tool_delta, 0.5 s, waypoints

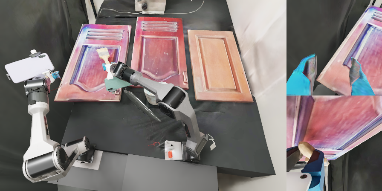R -209 747 616, -41 67 62, -90 -18 -40, 26. L -483 675 494, -37 63 68, 88 -1 48, 58. Camera 883, -1 88 48, 100 1 0

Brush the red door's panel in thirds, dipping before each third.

R474480433495494534474 L499500500501500499501
